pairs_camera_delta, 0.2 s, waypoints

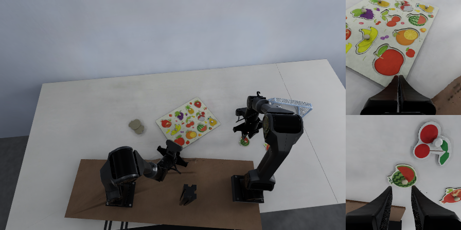R 376 107 979, 4 70 71, 99 -14 8, 26. L 26 180 985, 39 -25 89, 85 46 -25, 0. Camera 976, -1 -46 -89

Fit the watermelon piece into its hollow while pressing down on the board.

R: position x=+4 y=+2 z=+1 rotation rx=-0.3 ry=+0.9 rz=+0.1 grip=+1 | L: position x=-5 y=+10 z=+6 rotation rx=-2.2 ry=-1.4 rz=+0.7
